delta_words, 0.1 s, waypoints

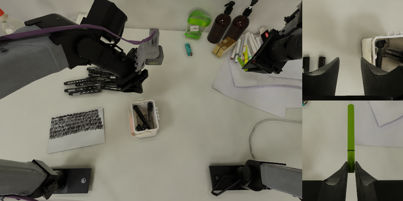R 323 388 291, 3 85 52, 86 25 -46, 12. L -33 401 226, 68 73 2, 10 -7 -99, 35. Camera 564, 0 92 39, 100 -1 0

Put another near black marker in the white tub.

R left 49 up 39 near 29 tipnear 3 cw 9 tipleft 6 close 12 L left 4 down 6 away 21 tipaway 3 tipleft 10 close 1
